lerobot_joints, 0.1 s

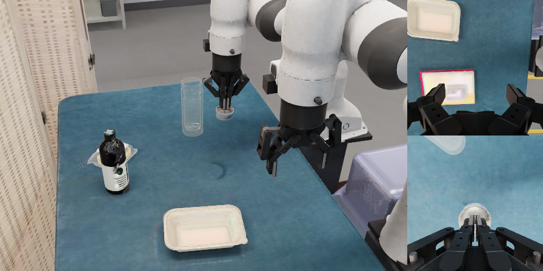R joints 5 -28 7 -163 6 136 51, 338 -182 190, 1 2 -100, -100 0 -1, 3. L joints 1 -40 -1 -153 0 111 46, 325 250 302, -3 0 -100, -100 1 3, 85. Camera 631 819 812, -19 -80 -57, -97 23 0
{"right_j1.pos": 4.9, "right_j2.pos": -28.3, "right_j3.pos": 7.2, "right_j4.pos": -163.3, "right_j5.pos": 6.5, "right_j6.pos": 136.1, "right_j7.pos": 51.4, "right_grip.pos": 3, "left_j1.pos": 0.6, "left_j2.pos": -39.7, "left_j3.pos": -0.6, "left_j4.pos": -153.2, "left_j5.pos": -0.2, "left_j6.pos": 111.3, "left_j7.pos": 45.8, "left_grip.pos": 100}

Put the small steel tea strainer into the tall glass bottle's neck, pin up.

{"right_j1.pos": -0.7, "right_j2.pos": -29.2, "right_j3.pos": 2.0, "right_j4.pos": -156.4, "right_j5.pos": 1.2, "right_j6.pos": 127.2, "right_j7.pos": 45.1, "right_grip.pos": 0, "left_j1.pos": 0.6, "left_j2.pos": -39.7, "left_j3.pos": -0.6, "left_j4.pos": -153.2, "left_j5.pos": -0.2, "left_j6.pos": 111.3, "left_j7.pos": 45.8, "left_grip.pos": 100}
